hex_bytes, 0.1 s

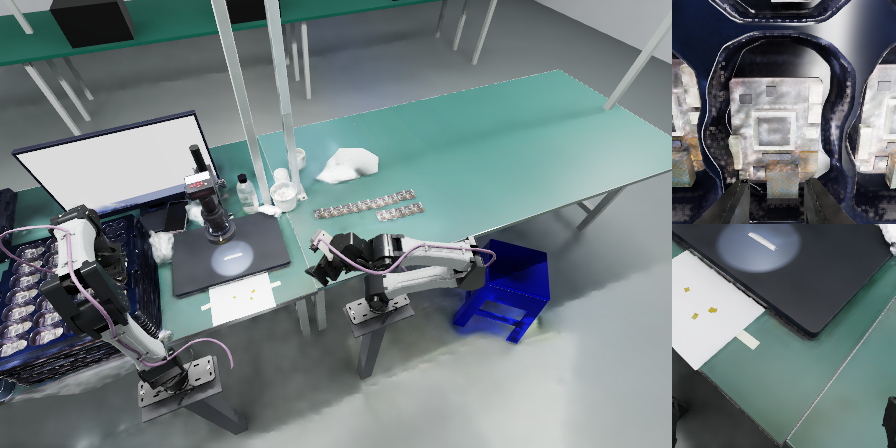R -56 822 523, -72 58 39, 47 0 88, 88. L -625 841 477, -7 100 -3, -38 0 92, 22. Camera 1021, 0 78 62, 100 0 0

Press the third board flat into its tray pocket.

8008008008008008000128008008008097F5801BE5
